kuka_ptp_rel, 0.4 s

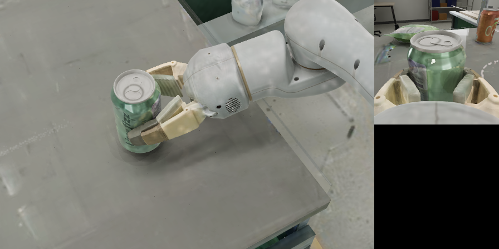R joints -13 27 13 81 71 72 -104, 547 -119 78, 22 94 -26, 97 -23 0, 66. Camera 145 1 681, 49 -25 -84, -45 -89 0

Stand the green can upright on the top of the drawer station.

PTP_REL {A1 -0.26, A2 0.36, A3 0.31, A4 0.42, A5 0.03, A6 -0.29, A7 -0.70}
GRIP(60.4)
